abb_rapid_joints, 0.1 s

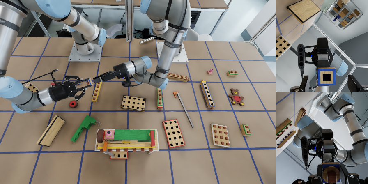R joints 70 -55 83 -30 -45 45, 488 -204 240, -43 90 -1, -64 -30 70, 31. L joints -114 -132 -113 66 49 -135, 478 -169 246, 44 -90 0, 63 31 71, 66. Camera 869 24 809, -50 5 -87, 2 100 4
T_ROB_R: MoveAbsJ [70.3,-54.8,83.1,-29.5,-45.4,45.3], vmax, fine, tool0;
T_ROB_R: g_MoveTo 30.7;
T_ROB_L: MoveAbsJ [-113.6,-132.2,-113.1,66.1,49.2,-135.1], vmax, fine, tool0;
T_ROB_L: g_MoveTo 65.7;

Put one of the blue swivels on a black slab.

T_ROB_R: g_MoveTo 0.0;
T_ROB_L: MoveAbsJ [-114.1,-132.6,-112.3,65.5,49.6,-135.0], vmax, fine, tool0;
T_ROB_L: g_MoveTo 65.2;
